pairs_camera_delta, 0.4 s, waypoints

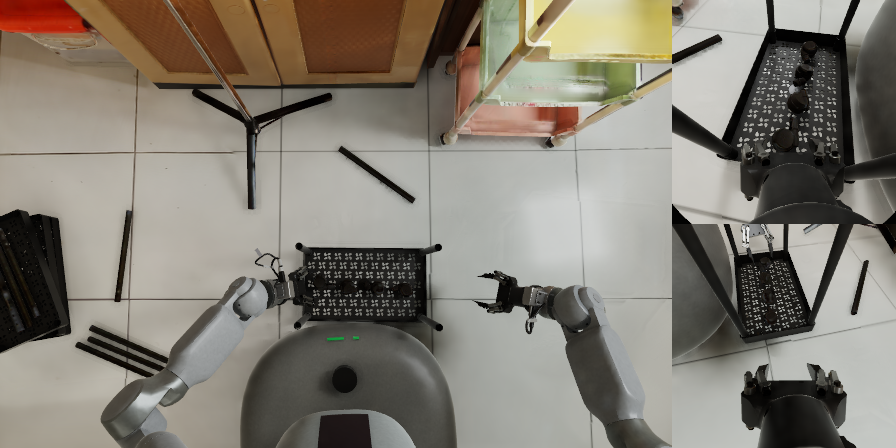R 384 176 1333, -50 -2 87, 21 -97 9, 65. L -51 177 1451, 56 -1 83, 18 98 -11, 69. Camera 1492, -2 -10 -99

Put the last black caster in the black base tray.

R: position x=+0 y=+0 z=+0 grip=+1 | L: position x=-52 y=-12 z=-77 rotation rx=+0.3 ry=+0.3 rz=+1.5 grip=+1
